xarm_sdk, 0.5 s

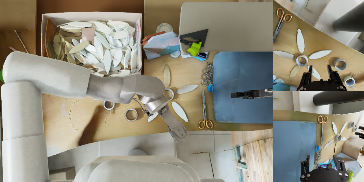R 285 -387 126, 1 58 -81, -4 81 58, 68. L 240 -76 104, -7 -12 -99, -59 81 -5, 44. Camera 152 1 988, 17 0 -98, 0 -100 0
right.set_servo_cartesian([284.6, -386.6, 125.7, 144.4, 1.9, -178.5])
right.set_gripper_position(828)
left.set_servo_cartesian([239.9, -76.2, 104.1, -176.9, -7.1, -144.2])
left.set_gripper_position(529)

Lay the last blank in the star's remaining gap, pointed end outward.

right.set_servo_cartesian([284.5, -386.7, 125.6, 144.4, 1.9, -178.5])
right.set_gripper_position(848)
left.set_servo_cartesian([240.2, -43.2, 100.9, -178.1, -5.9, -144.1])
left.set_gripper_position(533)
